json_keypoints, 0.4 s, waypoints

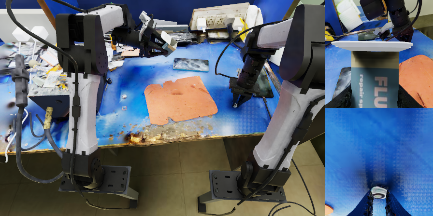R 291 -252 14, -33 9 -94, -28 -96 0, 16. L 442 26 153, -13 -97 -22, -98 15 -9, 37. Camera -75 1 562, 53 5 -85, 5 -100 -3
{"right": {"points": [330.4, -263.1, 127.0, 296.1, -234.9, 14.1, 286.3, -269.0, 14.2]}, "left": {"points": [458.0, 141.6, 180.0, 414.3, 29.9, 150.9, 470.6, 21.3, 155.9]}}

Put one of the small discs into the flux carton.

{"right": {"points": [337.7, -239.1, 188.7, 313.4, -210.3, 73.9, 309.0, -238.4, 71.3]}, "left": {"points": [458.0, 141.6, 179.9, 415.8, 29.7, 151.0, 469.4, 21.5, 155.8]}}
